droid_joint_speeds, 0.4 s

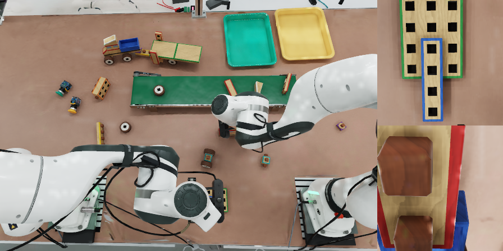R joints 29 21 25 -133 -35 121 -13, 286 -245 52, 5 -50 -86, 100 8 1, 53. L joints -65 1 -28 -135 1 136 -4, -24 24 177, 0 0 -100, -100 -1 0, 53. Camera -22 4 1024, 31 4 -95, 1 -100 -4

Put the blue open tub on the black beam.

[-0.01, 0.11, -0.03, -0.01, -0.01, 0.12, 0.01, 0.86, 0.00, 0.00, 0.00, 0.00, 0.00, 0.00, 0.00, 0.40]
